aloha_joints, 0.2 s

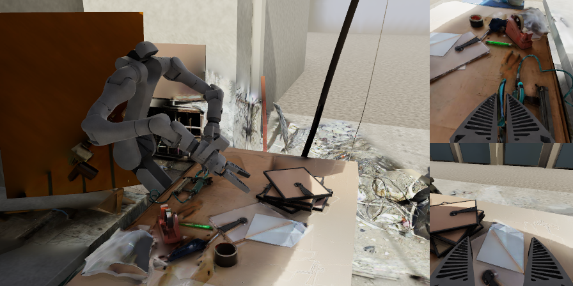R joints -77 -64 12 -111 65 -48 2, 631 -374 208, 79 21 -57, 26 -97 1, 120. L joints 28 43 61 -131 -51 65 -11, 365 -119 106, 11 -63 -77, -98 -17 0, 16. Camera 972 -1663 854, -32 88 -34, 94 34 0
[0.492, 0.750, 1.073, -2.293, -0.881, 1.132, -0.190, 0.13, -1.339, -1.112, 0.216, -1.930, 1.137, -0.837, 0.038, 1.00]

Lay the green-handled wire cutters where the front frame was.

[0.551, 0.828, 1.023, -2.354, -0.912, 1.124, -0.152, 0.00, -1.339, -1.112, 0.216, -1.930, 1.137, -0.837, 0.038, 0.99]
